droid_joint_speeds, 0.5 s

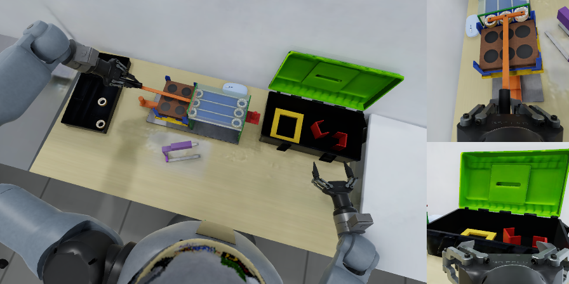R joints -93 76 59 117 18 -12 -35, 419 -331 117, 93 27 -26, 28 -96 0, 103. L joints 133 14 -94 -79 -30 -10 67, 508 399 175, 23 -45 -86, -96 3 -27, 21. Camera 124 8 948, 30 8 -95, 25 -97 0

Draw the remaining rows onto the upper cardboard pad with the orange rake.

[0.00, 0.00, 0.00, 0.00, 0.00, 0.00, 0.00, 0.00, 0.05, 0.04, 0.01, 0.45, -0.07, -0.37, 0.18, 1.00]
